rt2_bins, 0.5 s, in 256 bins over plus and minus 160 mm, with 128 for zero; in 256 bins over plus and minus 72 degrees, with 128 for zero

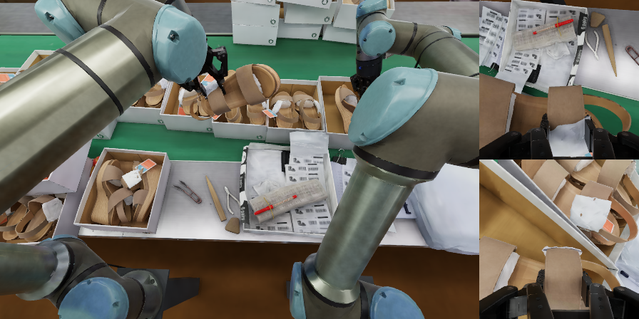R 658 -453 148, -31 -34 -89, -78 -44 44, 41. L 479 81 369, 1 -31 -95, -22 93 -30, 40. Camera 75 0 770, 47 3 -88, 3 -100 -1

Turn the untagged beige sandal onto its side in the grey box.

0 127 137 101 183 125 126 253 128 128 128 128 128 128 254
